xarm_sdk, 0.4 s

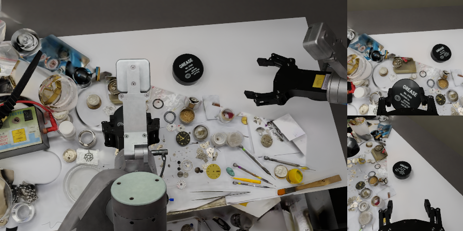R 498 -229 80, 56 55 -62, 70 -71 0, 68. L 499 35 94, 61 -18 -77, -29 -96 0, 57. Camera 351 90 702, 21 -21 -96, -37 -92 12
right.set_servo_cartesian([498.1, -229.2, 79.6, 180.0, -51.9, 44.5])
right.set_gripper_position(831)
left.set_servo_cartesian([498.8, 35.2, 93.8, -179.9, -39.5, -16.8])
left.set_gripper_position(688)

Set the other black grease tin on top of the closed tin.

right.set_servo_cartesian([498.1, -229.2, 79.7, 180.1, -51.9, 44.4])
right.set_gripper_position(850)
left.set_servo_cartesian([521.9, -12.4, 90.6, -180.0, -39.7, -17.8])
left.set_gripper_position(189)
